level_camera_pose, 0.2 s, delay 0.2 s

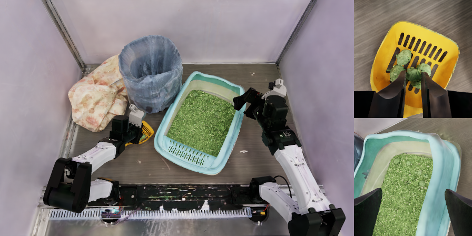R 273 728 477, -10 36 93, 89 44 -8, 87. L -185 939 440, 33 67 67, 90 0 -45, 19. Camera 978, 0 87 49, 100 0 0
R568682369490536593589544492087 L454735360533567567590500455019

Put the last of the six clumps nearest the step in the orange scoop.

L455726361535559573589503455043
